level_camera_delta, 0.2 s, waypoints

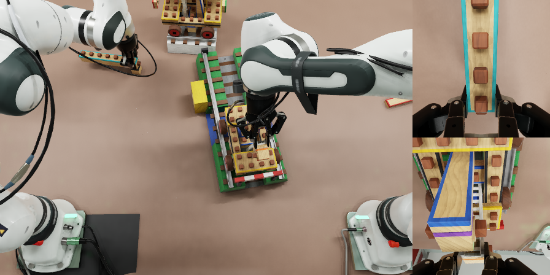R 151 823 292, 11 82 -56, 99 -3 15, 32. L -282 976 671, 0 100 0, 18 0 98, 32. Camera 1035, -1 94 35, 100 1 0

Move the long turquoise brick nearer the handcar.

R497502501500500501468 L501498502499500500468
